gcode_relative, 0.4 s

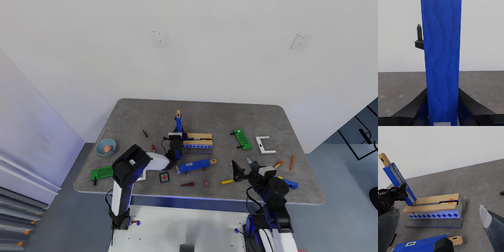R 226 -226 259, 90 41 -18, 32 -87 -39, 89. L 464 73 175, 100 2 -2, 2 -100 1, 26. Camera -105 -5 890, 64 3 -77, 5 -100 1

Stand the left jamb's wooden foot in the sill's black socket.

T2 G91 G1 X0.1 Y-0.1 Z-6.8 A0.0 B0.0 C0.0 S0.1
